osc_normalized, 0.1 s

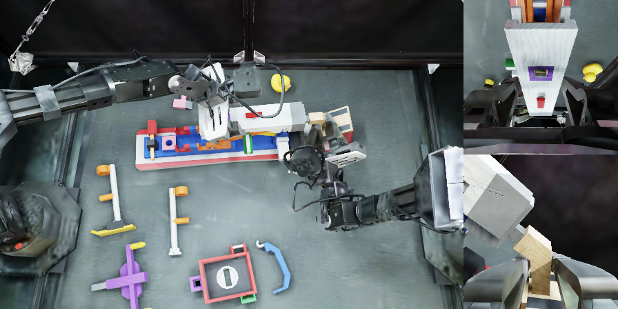R 235 -161 91, 100 9 0, 6 -74 67, 19. L 217 19 124, 5 -52 -85, 99 11 -1, 51. Camera -127 -7 849, 35 5 -94, 3 -100 -4

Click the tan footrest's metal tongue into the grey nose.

[0.001, 0.016, 0.001, 0.000, 0.000, 0.000, 1.00, 0.000, 0.000, 0.000, 0.000, 0.000, 0.000, 0.67]
